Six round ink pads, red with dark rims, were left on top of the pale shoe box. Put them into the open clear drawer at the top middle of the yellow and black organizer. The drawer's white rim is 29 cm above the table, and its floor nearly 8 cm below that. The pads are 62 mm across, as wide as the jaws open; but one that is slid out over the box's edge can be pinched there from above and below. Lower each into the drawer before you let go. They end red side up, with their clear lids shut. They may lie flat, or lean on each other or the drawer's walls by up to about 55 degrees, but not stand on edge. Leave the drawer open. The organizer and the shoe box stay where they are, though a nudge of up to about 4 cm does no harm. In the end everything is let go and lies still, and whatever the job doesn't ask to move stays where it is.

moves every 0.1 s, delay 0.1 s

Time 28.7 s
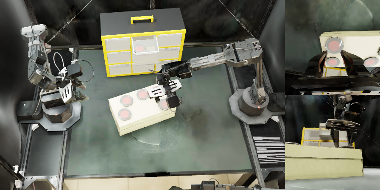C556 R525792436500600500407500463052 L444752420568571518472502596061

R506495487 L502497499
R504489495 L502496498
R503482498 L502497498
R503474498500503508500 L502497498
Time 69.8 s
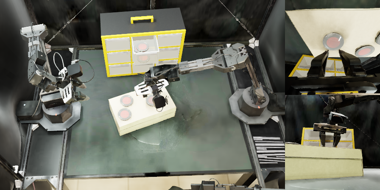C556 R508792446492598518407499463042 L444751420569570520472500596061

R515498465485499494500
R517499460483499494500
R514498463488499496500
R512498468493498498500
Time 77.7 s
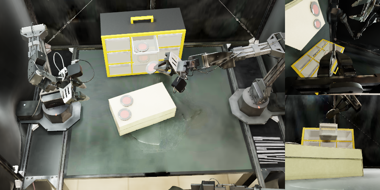C556 R512740445416550521448415495011 L444751420569570520472500596061

R492476519494494496490
R490480523493493496490
R489482526494490495490
R487480532494490494490
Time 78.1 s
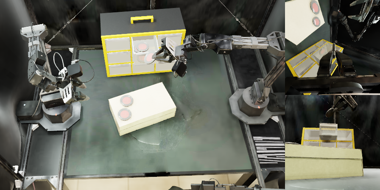C556 R510732453419558510441419493011 L444751420569570520472500596061

R488483537493490494490
R488488533493490494490
R489491529494491495490
R491493522496493496490
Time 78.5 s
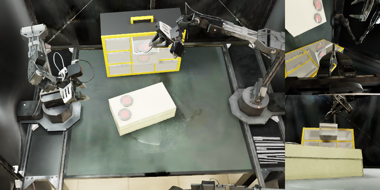C556 R507728466425566496435425490011 L444751420569570520472500596061

R492494517497494498490
R493496513497495499490
R494497513497496499490
R495497511498496499490
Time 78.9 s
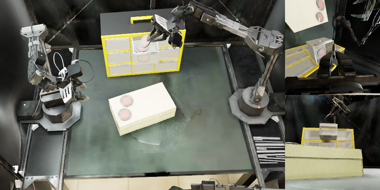C556 R506728472429570489432428487011 L444751420569570520472500596061

R495496510499497499490
R495497508499497500490
R495497507498497500490
R495495508
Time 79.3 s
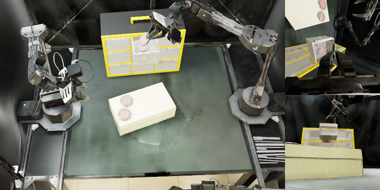C556 R505729476432572485430430486011 L444751420569570520472500596061

R495497506499498500490
R497496504
R497496501
R497495501
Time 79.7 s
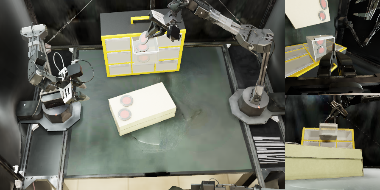C556 R504729478433573484429431485011 L444751420569570520472500596061

R497496500
R498495500
R498497501
R497496500
R497496500
R497496500
R497496500
R497496500
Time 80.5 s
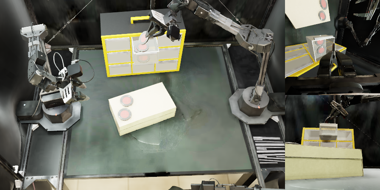C556 R504729478433573484429431485011 L444751420569570520472500596061

R498495501
R498497502
R498497501
R498496500
R498497500
R498498501
R498497500
R499497501
R498497502
R499497501
R498498500
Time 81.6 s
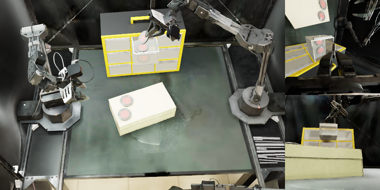C556 R504728478433572483429431485011 L444751420569570520472500596061

hold
R499498500
R497504501500500498490
R496509502501500495490
R494515504502500491490
R494520503503500489490
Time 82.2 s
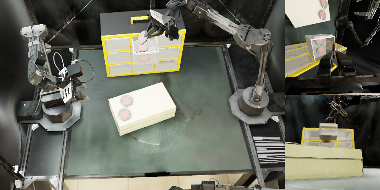C556 R503730479435575484427433485011 L444751420569570520472500596061

R493524498503500488490
R493523494502499489490
R495518494502499492490
R497514493501500494490
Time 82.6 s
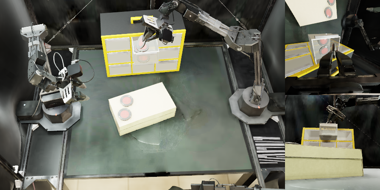C556 R501738480446583487419444483011 L444751420569570520472500596061

R498512493501500496490
R498510493
R498509491500500498490
R499509493
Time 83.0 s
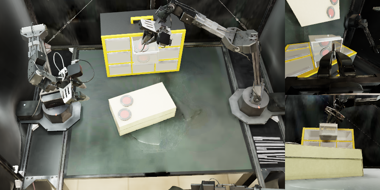C556 R500742479449585488417447482011 L444751420569570520472500596061

R500510495
R500511494
R500511496
R500508495
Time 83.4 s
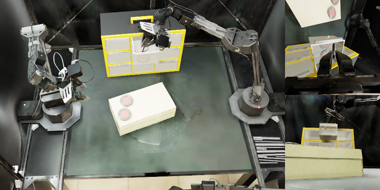C556 R500745478450586488416449483011 L444751420569570520472500596061

R500504494
R501501495
R502499495
R502499495
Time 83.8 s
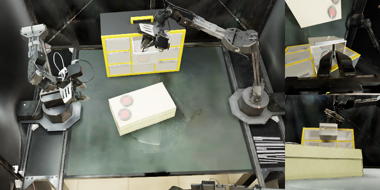C556 R499747478450586488416449483011 L444751420569570520472500596061

R502499496
R501499494
R502498495
R502498496
R502498495
R502498495
R502498495
R502498495
R502499495
R502498495
R502497496
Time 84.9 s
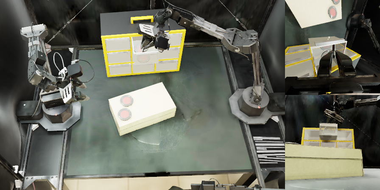C556 R499747478451586487416449483011 L444751420569570520472500596061

R502497497
R502497497
R501497497501499500514
R501496498501499500514
R501498498501499500511
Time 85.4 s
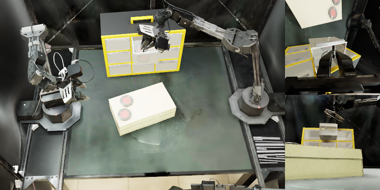C556 R500747477451586487415450483023 L444751420569570520472500596061

R501496499
R500496499
R500497499
R500497499
R504490500
R508484500
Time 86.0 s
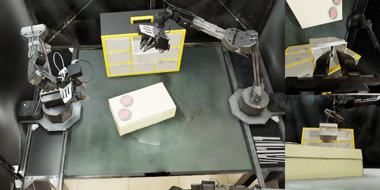C556 R500747477451586487415450482024 L444751420569570520472500596061

R512469499501499501500
R513458498503498501500
R505462486508493501500
R497469475513489502500
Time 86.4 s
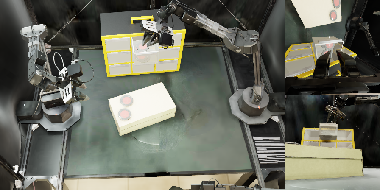C556 R503738476452587488416450479024 L444751420569570520472500596061

R487486464516486502500
R482499460516485500500
R479509465516485500500
R476516470516486500500
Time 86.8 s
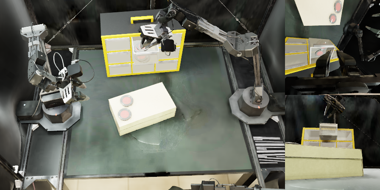C556 R499733463452587497423456453024 L444751420569570520472500596061

R483514482511491499500
R482521485510491498500
R479524485512490498500
R481522488510491499500
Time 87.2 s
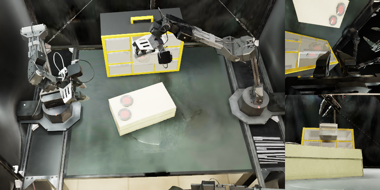C556 R494738457452588502429463440024 L444751420569570520472500596061

R480523484510491499500
R479528484511489498500
R481529487510491498500
R481529487510490498500
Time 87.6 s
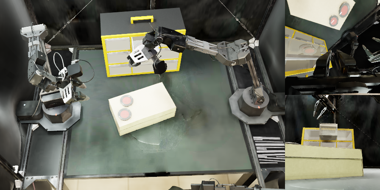C556 R487746450452587507438472426024 L444751420569570520472500596061

R480533487511490498500
R480534487511490497500
R481536487511490497500
R481539490511490497500
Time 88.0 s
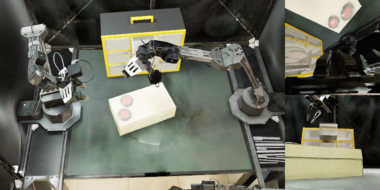C556 R482755446453587511446481418024 L444751420569570520472500596061

R480537491510490498500
R482541493509491497500
R485539494508493497500
R488533496506494498500
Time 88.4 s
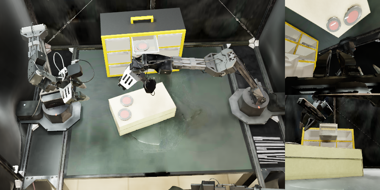C556 R475769443453587515456492410024 L444751420569570520472500596061

R490530497505495498500
R493522498504497498500
R496519499503498498500
R497516500502499499500
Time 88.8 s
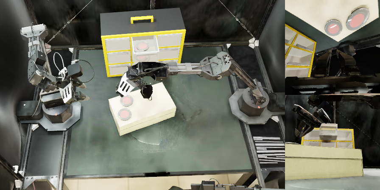C556 R473776442454587516460496409024 L444751420569570520472500596061

R497514500
R499517501502499498500
R499514500
R499514499
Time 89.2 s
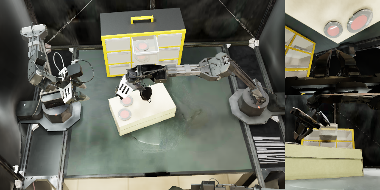C556 R472779442454587517460496408024 L444751420569570520472500596061

R499513500
R500514500
R500512500
R500508499
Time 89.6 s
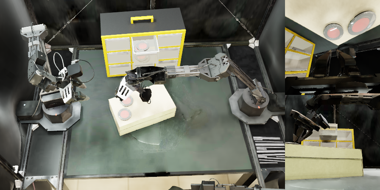C556 R472782442454587517461497408024 L444751420569570520472500596061

R500505500
R501506500
R500505500
R500504501
R500505499
R500505500
R501505501
R500504500
R500503500
R500504500
R501504501
R500504500
R500504500
R502514501501503499519
